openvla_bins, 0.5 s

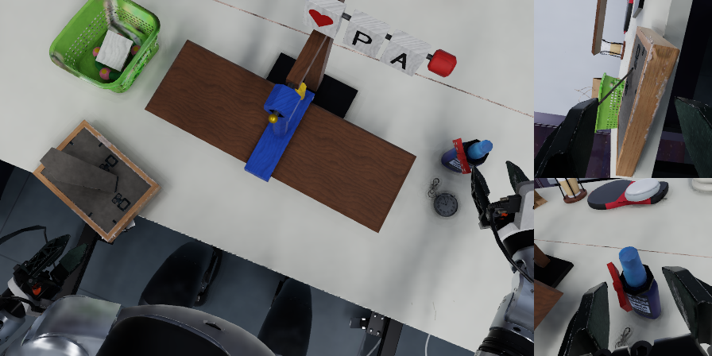R 320 -10 710, -13 -85 52, 99 -13 3, 45. L -306 106 797, 67 -72 16, 14 34 93, 54. Camera 833, 0 -19 -98

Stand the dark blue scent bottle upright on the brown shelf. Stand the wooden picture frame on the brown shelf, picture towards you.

128 128 128 128 128 128 141 118 110 138 147 109 115 170
